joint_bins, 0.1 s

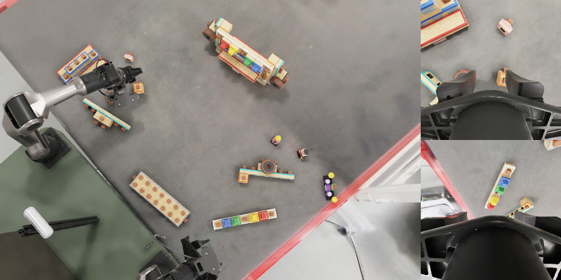R joints -11 45 -43 -2 57 3, 197 -348 213, 55 -12 -83, 23 97 1, 71. L joints -10 104 -73 14 60 98, 359 283 98, 14 19 -97, 91 -42 5, 51. Camera 304 -226 1498, 10 10 -99, 74 -68 0

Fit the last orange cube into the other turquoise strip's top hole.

128 128 128 128 128 128 214 125 136 123 126 127 134 148
